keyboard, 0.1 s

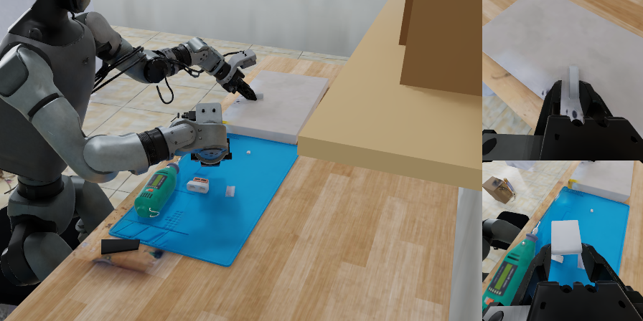R -61 564 963, -6 64 76, 100 2 7, 42. L 32 610 1368, 70 69 18, 26 -1 -97, 24. Camera 648, 0 51 86, 100 0 0

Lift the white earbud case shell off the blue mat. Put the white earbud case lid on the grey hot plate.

R> x11 L> a1 r1 z2
